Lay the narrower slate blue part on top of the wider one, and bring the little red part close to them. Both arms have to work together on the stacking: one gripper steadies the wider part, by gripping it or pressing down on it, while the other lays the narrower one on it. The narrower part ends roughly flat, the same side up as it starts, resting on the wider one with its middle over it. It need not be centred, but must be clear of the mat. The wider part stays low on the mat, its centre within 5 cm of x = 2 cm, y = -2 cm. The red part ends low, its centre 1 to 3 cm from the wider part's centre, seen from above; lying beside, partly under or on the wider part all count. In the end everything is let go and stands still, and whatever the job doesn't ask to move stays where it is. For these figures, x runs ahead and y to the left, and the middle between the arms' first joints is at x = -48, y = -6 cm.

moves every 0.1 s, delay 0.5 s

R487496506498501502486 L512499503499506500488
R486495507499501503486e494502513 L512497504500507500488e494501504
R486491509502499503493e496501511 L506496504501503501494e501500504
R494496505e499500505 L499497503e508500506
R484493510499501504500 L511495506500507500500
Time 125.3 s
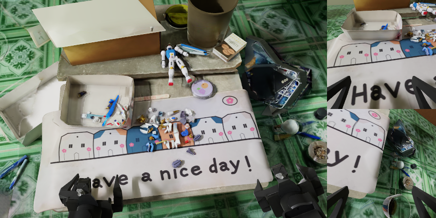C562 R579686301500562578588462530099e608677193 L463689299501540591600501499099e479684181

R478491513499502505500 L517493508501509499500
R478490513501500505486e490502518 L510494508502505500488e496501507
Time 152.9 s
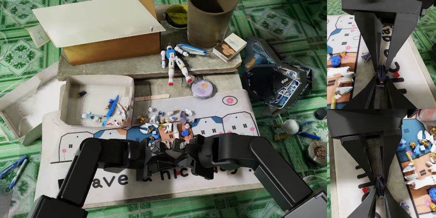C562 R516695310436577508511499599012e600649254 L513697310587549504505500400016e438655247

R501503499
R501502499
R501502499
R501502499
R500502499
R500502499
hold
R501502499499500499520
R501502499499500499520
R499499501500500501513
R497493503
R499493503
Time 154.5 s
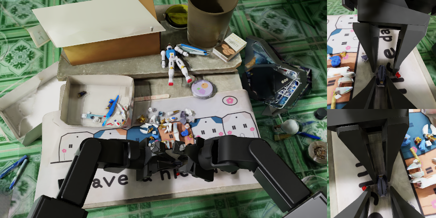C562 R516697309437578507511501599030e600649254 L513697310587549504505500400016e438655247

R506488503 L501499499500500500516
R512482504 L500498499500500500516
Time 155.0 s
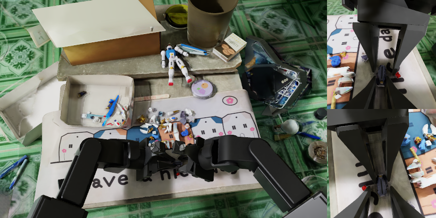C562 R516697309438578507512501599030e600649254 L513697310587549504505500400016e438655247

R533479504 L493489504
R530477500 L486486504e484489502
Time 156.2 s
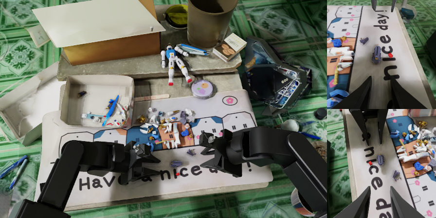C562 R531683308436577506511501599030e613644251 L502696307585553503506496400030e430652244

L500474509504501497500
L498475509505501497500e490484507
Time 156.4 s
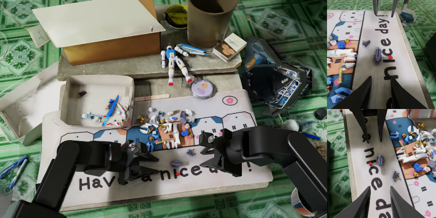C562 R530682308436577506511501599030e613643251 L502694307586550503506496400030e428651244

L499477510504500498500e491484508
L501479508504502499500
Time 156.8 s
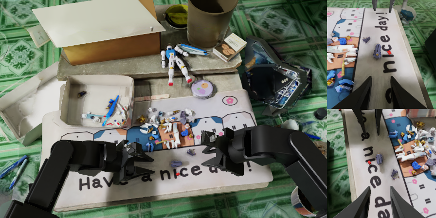C562 R531682309437577507511500599030e613643251 L499693307586552503506496400030e425649244

L508480507504502497500
L506482507504502498500
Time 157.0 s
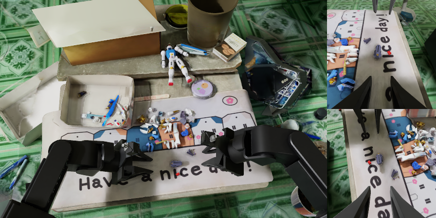C562 R532682309437577507511500599030e613643251 L497692307586551504507496400030e424647244

L506484507503501498500
L504492503
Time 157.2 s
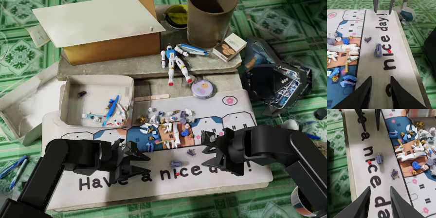C562 R532682309437577507511500599030e613643251 L496692307585552504507496400030e423646244

L503496500
L502497500
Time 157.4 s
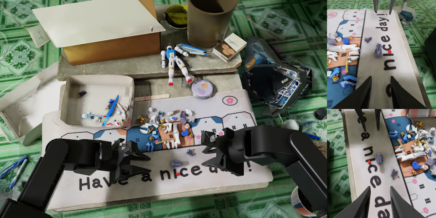C562 R532682309437577507511500599030e613643251 L497691307586551504507497400030e423646245

L502498501
L502498501
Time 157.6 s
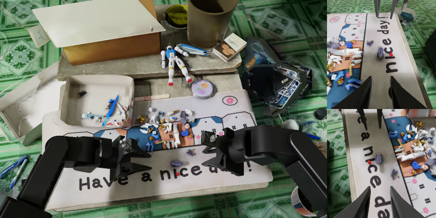C562 R532682309437577507511500599030e613643251 L497689308586551505506499400030e423645245

hold
hold
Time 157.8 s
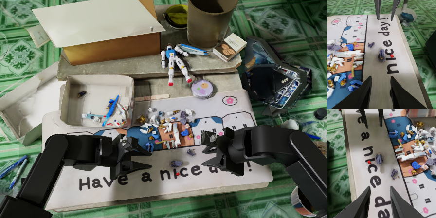C562 R532682309437577507511500599030e613643251 L497688309586551505506499400030e423645246

hold
hold
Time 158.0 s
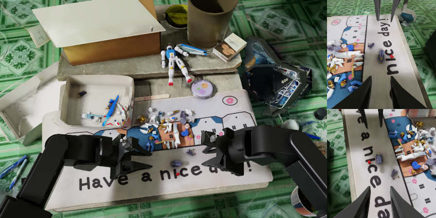C562 R532682309437577507511500599030e613643251 L498687309586550505506499400030e423645246

hold
hold
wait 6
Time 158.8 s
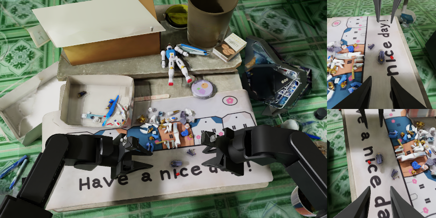C562 R532682309437577507511500599030e613643251 L498687309587550505506499400030e423645246

done
